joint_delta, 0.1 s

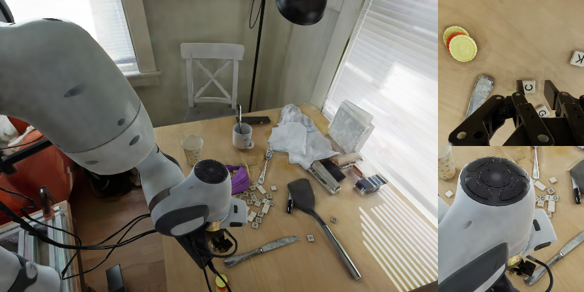R joints -16 25 3 -141 -10 166 -18, 460 -96 32, 1 -1 -100, -25 97 -1, 33. Camera 325 -344 723, 37 61 -70, 86 -51 1

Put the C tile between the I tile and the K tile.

R491528507522497501485499
